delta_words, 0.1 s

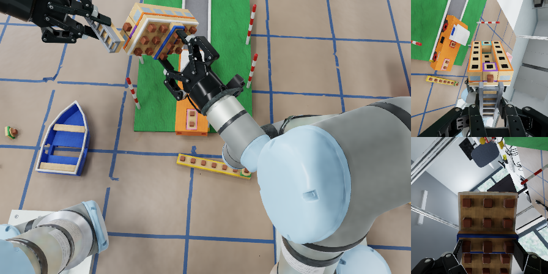R -70 547 449, -61 -15 78, -55 79 -28, 77. L -192 461 419, 80 59 5, 56 -78 27, 32. Camera 900, 1 92 39, 100 -1 0

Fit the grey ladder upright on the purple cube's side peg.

R left 1 down 2 away 1 tipaway 0 close 39 L right 4 away 1 close 32
